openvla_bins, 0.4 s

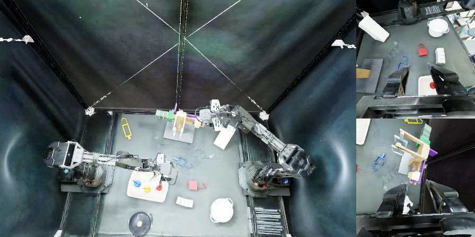R 138 -2 1052, -53 13 84, -9 -99 10, 48. L -24 287 1052, 74 35 57, -14 91 -38, 48. Camera 1227, 3 -44 -90

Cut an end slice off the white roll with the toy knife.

158 123 141 123 127 102 196 137 165 133 122 140 127 197
